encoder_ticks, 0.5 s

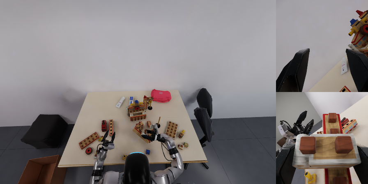R joints -41 -53 13 1 80 41 50, 296 -46 181, 21 98 6, 83 -15 -54, 63. L joints 3 36 11 -19 5 -23 1, 289 197 197, 87 -31 38, 5 -71 -70, 50. Camera -61 -8 1004, 70 1 -72, 2 -100 1
1587,1448,2193,2056,2962,2515,2612,63,2078,2455,2176,1827,2103,1785,2060,50

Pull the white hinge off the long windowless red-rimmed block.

1594,1446,2196,2058,2959,2515,2618,23,1901,2421,2124,2113,2424,1461,2241,48
